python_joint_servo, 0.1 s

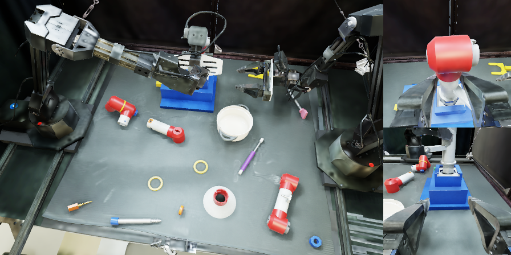R joints -59 27 49 -59 -82 10, 221 -114 97, 0 100 -3, 100 0 3, 63. L joints 2 26 0 70 80 -114, 218 25 186, 93 2 -38, 2 -100 0, 33. Camera -426 -59 777, 53 9 -84, 15 -99 -2
right.servo_j([-1.033, 0.474, 0.860, -1.028, -1.435, 0.174])
right.gripper.move(0.063)
left.servo_j([0.038, 0.450, 0.000, 1.225, 1.396, -1.982])
left.gripper.move(0.033)

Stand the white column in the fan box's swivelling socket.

left.servo_j([0.036, 0.455, 0.006, 1.227, 1.391, -1.990])
left.gripper.move(0.000)
